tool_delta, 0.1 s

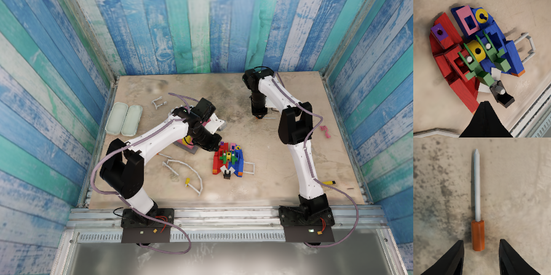R 234 885 637, 22 98 2, -7 4 -100, 30. L 22 796 410, 48 88 -3, 72 -42 -55, 0. Camera 924, -2 86 50, 100 2 0

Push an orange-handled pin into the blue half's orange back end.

R497490507504498499501
